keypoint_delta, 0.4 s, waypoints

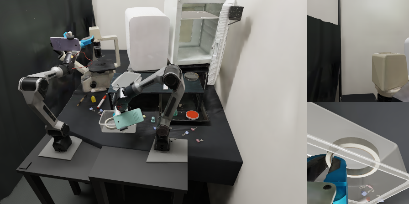R -195 760 874, -23 90 37, -87 -2 -49, 9. L -459 365 1248, 8 -39 92, 100 2 -8, 135. Camera 786, 1 58 81, 100 -1 0

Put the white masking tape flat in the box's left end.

R504508500517501504492502490 L500500500
